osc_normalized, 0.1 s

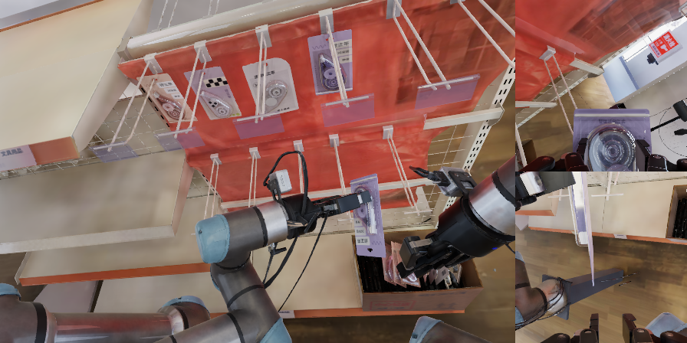R 177 -123 911, -11 49 -86, 11 -86 -50, 26. L 324 -57 918, 37 -85 -37, -41 -51 76, 50. Camera -1 -4 1478, 59 21 -78, 1 -97 -26

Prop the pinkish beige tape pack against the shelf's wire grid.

[0.002, 0.000, -0.002, 0.000, 0.000, 0.000, 0.40, 0.094, 0.169, -0.009, -0.054, 0.095, 0.110, 0.39]
